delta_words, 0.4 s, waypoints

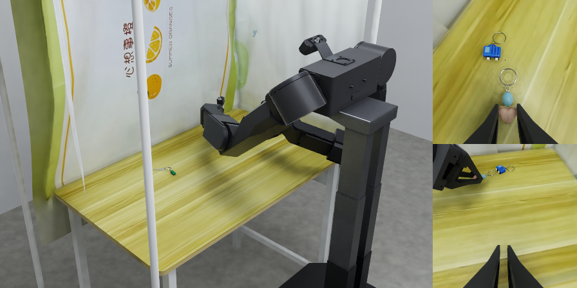R 171 964 1899, -46 61 64, 81 0 58, 9. L 15 1003 1999, 18 78 60, 96 -1 -27, 21. Camera 1044, 0 47 88, 100 0 0

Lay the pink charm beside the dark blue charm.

R right 0 tipaway 0 open 2 L right 9 down 14 away 6 tipnear 1 tipleft 1 close 11
